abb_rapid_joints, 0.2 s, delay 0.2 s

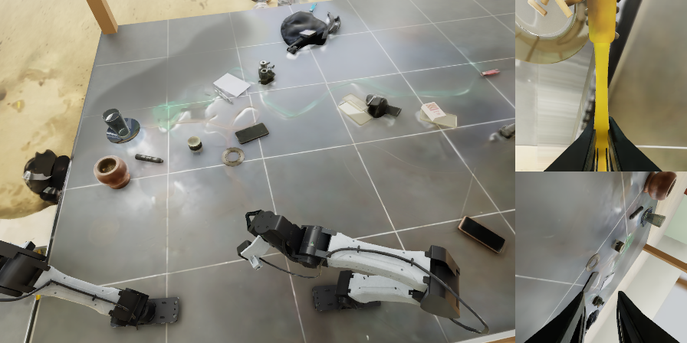R joints 65 63 46 -22 22 -95, 199 -39 303, 65 50 -57, 20 62 76, 30. L joints 71 127 98 -70 0 49, 123 673 124, -5 -16 -99, 39 -91 12, 10. Camera -121 -50 1047, 54 -2 -84, -7 -100 -2
T_ROB_R: MoveAbsJ [65.0,62.5,46.2,-22.0,22.3,-95.4], vmax, fine, tool0;
T_ROB_R: g_MoveTo 29.8;
T_ROB_L: MoveAbsJ [71.3,127.5,98.1,-70.1,-0.1,48.7], vmax, fine, tool0;
T_ROB_L: g_MoveTo 10.2;

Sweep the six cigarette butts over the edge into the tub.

T_ROB_R: g_MoveTo 30.1;
T_ROB_L: MoveAbsJ [74.2,123.2,95.3,-67.9,1.4,60.1], vmax, fine, tool0;
T_ROB_L: g_MoveTo 0.0;
